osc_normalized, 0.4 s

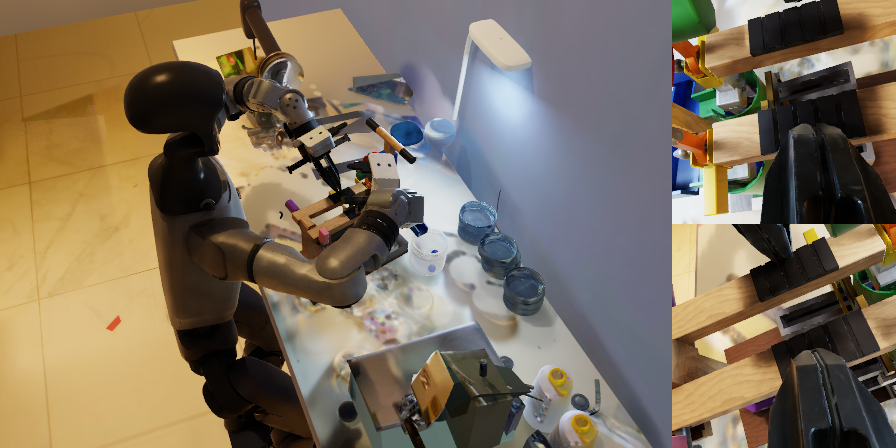R 262 -37 179, -14 72 -68, 96 -7 -27, 0. L 246 37 167, 25 -70 -67, -96 -11 -25, 0. Camera -43 -771 1028, 22 63 -75, 94 -33 0

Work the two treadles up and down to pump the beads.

[0.002, -0.002, -0.005, -0.004, -0.004, 0.008, 1.00, -0.002, 0.002, -0.059, 0.000, 0.000, 0.000, 1.00]
